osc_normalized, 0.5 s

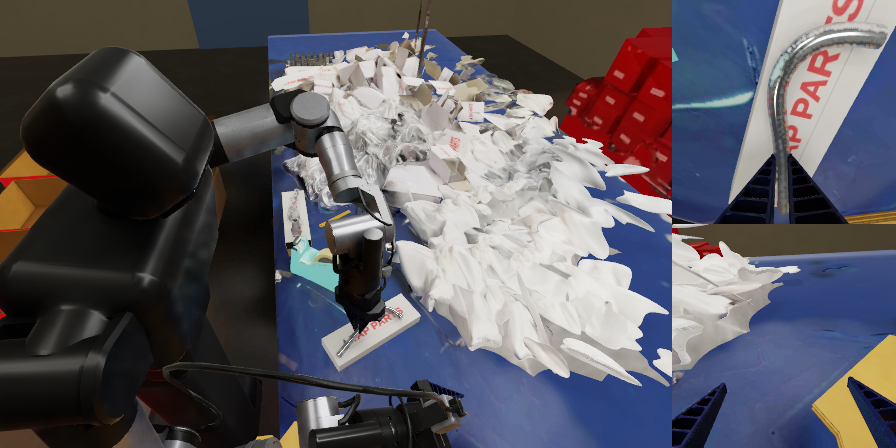R 535 -222 109, 95 15 -27, 15 -99 0, 103. L 362 11 48, 5 -13 -99, 74 -66 13, 12. Camera 281 -384 778, 5 71 -70, 100 -6 1

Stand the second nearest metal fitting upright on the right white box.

[0.000, 0.000, 0.000, 0.000, 0.000, 0.000, -1.00, 0.003, -0.004, 0.000, 0.000, 0.001, -0.012, 0.30]
